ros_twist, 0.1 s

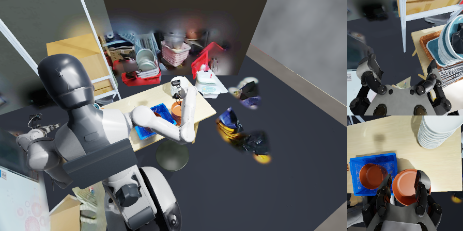R 250 -608 260, 65 5 -76, -6 -99 -12, 62. L 453 342 238, 79 -22 -58, -26 -96 1, 121. Camera -562 -146 1254, 53 -28 -80, -47 -88 0

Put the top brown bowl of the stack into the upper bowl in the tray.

right_twist: {linear: {x: -0.088, y: -0.105, z: -0.043}, angular: {x: 0.06, y: 0.13, z: -0.06}}
right_gripper: {position: 0.053}
left_twist: {linear: {x: 0.000, y: 0.000, z: 0.000}, angular: {x: 0.00, y: 0.00, z: 0.00}}
left_gripper: {position: 0.121}
